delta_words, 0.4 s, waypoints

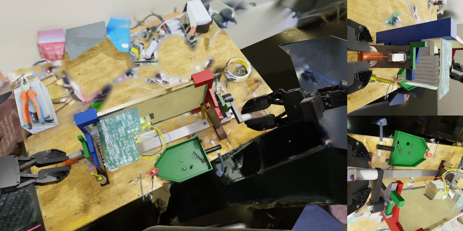R 217 675 297, -77 63 3, -33 -44 84, 20. L -306 702 163, 81 49 32, 37 -1 -93, 16. Camera 823, 0 91 41, 100 0 0

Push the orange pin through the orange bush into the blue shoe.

R right 2 down 5 near 3 tipright 1 close 20 L right 10 up 1 away 4 tipaway 0 close 16
